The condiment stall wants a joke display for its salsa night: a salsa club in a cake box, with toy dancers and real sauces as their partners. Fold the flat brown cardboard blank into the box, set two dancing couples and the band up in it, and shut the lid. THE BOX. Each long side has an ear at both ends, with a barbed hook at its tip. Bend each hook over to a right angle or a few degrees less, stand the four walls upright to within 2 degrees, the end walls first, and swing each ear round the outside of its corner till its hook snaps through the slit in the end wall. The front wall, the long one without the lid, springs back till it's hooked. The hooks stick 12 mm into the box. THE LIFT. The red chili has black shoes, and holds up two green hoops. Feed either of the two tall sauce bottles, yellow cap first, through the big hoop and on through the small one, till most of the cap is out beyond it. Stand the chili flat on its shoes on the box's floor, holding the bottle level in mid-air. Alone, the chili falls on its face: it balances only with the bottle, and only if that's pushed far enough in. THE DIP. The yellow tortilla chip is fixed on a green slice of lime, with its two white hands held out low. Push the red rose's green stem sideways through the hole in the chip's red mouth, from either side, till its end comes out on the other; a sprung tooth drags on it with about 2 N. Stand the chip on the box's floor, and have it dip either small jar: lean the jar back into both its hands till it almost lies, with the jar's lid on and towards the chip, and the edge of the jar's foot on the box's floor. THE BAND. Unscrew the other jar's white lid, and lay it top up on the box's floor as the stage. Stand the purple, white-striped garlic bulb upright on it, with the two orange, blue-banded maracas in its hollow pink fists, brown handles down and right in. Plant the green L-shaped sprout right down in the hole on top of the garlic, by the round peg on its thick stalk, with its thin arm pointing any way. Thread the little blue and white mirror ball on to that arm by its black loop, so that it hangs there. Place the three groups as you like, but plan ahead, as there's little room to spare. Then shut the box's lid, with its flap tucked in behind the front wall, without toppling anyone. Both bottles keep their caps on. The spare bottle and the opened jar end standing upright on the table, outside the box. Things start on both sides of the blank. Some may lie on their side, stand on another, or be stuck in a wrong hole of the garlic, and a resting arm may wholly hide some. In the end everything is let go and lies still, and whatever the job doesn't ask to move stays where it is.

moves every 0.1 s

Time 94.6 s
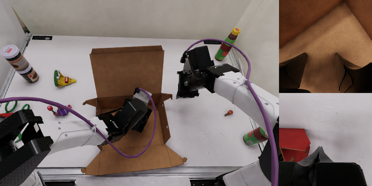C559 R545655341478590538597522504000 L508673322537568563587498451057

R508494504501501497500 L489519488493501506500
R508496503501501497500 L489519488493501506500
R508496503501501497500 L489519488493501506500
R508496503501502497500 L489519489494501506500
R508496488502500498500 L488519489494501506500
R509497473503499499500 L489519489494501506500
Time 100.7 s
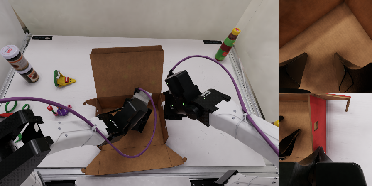C559 R531654320478588542597521508000 L508673322537568563587498451057

R496498501 L489519488493501506500
R496499501 L489519488493501506500
R503499502 L489520488493501506500
R511499503 L489519489494501506500
R514490503 L488519489494501506500
R516482502 L489519489494501506500
R516469501 L489519488493501506500
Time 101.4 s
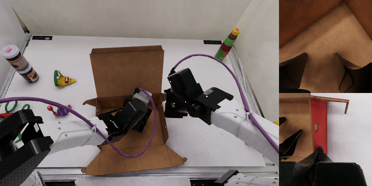C559 R531652321475587542597524507000 L508673322537568563587498451057

R516459498 L489519488493501506500
R516463494500499497500 L489520488493501506500
R519474489498499494500 L489519489494501506500
R524493485495500492500 L489519489494501506500
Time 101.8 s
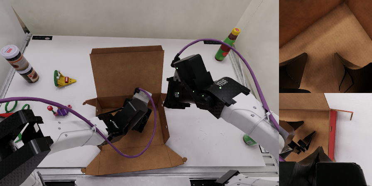C559 R528637324468583547595531510000 L508673322537568563587498451057

R525505485494500491500 L489519489494501506500
R524509487495500491500 L489519488493501506500
R523508489496500491500 L489520488493501506500
R523507491497500491500 L489520488493501506500
